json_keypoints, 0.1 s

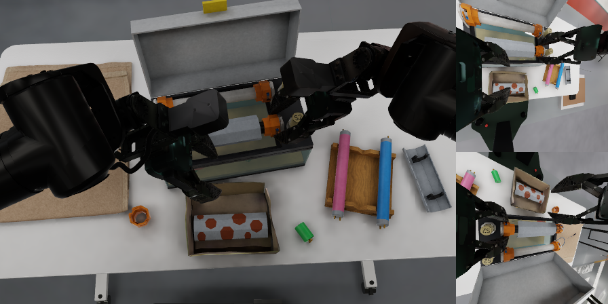R 516 -91 143, 7 52 -85, 97 14 17, 41. L 405 26 166, 2 -49 -87, -100 -9 2, 62. Camera 152 5 824, 41 0 -91, -2 -100 -1
{"right": {"points": [507.0, -154.3, 244.8, 486.3, -95.7, 137.8, 545.5, -87.0, 148.4]}, "left": {"points": [402.6, 85.2, 270.3, 364.5, 22.3, 167.1, 445.9, 29.3, 165.1]}}

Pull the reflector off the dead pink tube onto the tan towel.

{"right": {"points": [507.0, -154.3, 244.9, 506.1, -92.7, 141.4, 525.6, -89.8, 144.9]}, "left": {"points": [436.0, 91.4, 278.0, 399.0, 26.5, 175.3, 481.6, 35.8, 173.3]}}
